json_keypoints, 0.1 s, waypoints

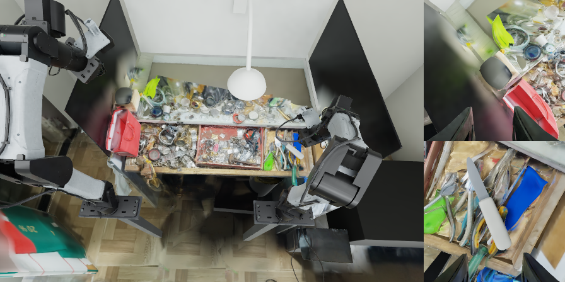R 269 -402 88, 29 8 -95, 40 -92 4, 41. L 322 292 372, 59 -9 -81, -58 -75 -33, 30. Camera -167 -48 857, 47 0 -88, 3 -100 1
{"right": {"points": [233.6, -412.2, 202.5, 256.9, -374.5, 87.0, 280.8, -430.0, 89.6]}, "left": {"points": [251.8, 303.7, 468.3, 307.6, 273.5, 363.3, 336.6, 311.2, 380.0]}}

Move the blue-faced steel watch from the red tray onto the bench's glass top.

{"right": {"points": [214.3, -403.2, 220.6, 248.6, -361.3, 109.3, 264.4, -420.4, 108.7]}, "left": {"points": [249.5, 265.4, 448.8, 301.5, 236.4, 341.7, 335.4, 267.1, 361.5]}}
